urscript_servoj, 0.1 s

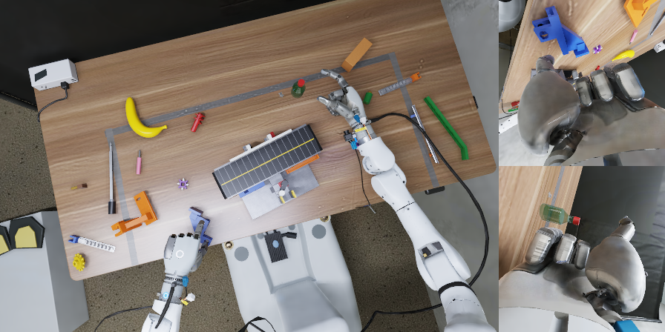R joints -46 -28 -20 -73 37 14 0, 670 -206 145, 47 88 5, -80 40 44, 95, tips -76 -113 229, -77 -227 226, -28 -145 132, -7 -147 129, 13 -153 122. L joints 133 69 -33 -128 38 2 15, 348 261 96, 25 -10 -96, 96 -12 26, 50, tips -71 138 219, -73 202 221, -33 152 123, -12 154 120, 8 159 113. Camera 404 98 1133, 10 -3 -99, -28 -96 0
servoj([-0.8091, -0.4962, -0.3545, -1.2679, 0.6494, 0.2490, 0.0076]) # right
rq_move(0) # right
set_thumb([-0.076, -0.113, 0.229]) # right
set_index([-0.077, -0.227, 0.226]) # right
set_middle([-0.028, -0.145, 0.132]) # right
set_ring([-0.007, -0.147, 0.129]) # right
set_little([0.013, -0.153, 0.122]) # right
servoj([2.3217, 1.1997, -0.5805, -2.2332, 0.6568, 0.0315, 0.2633]) # left
rq_move(123) # left
set_thumb([-0.071, 0.138, 0.219]) # left
set_index([-0.073, 0.202, 0.221]) # left
set_middle([-0.033, 0.152, 0.123]) # left
set_ring([-0.012, 0.154, 0.120]) # left
set_little([0.008, 0.159, 0.113]) # left

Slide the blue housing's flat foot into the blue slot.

servoj([2.3761, 1.2107, -0.6832, -2.2183, 0.7428, -0.0837, 0.2050]) # left
rq_move(125) # left
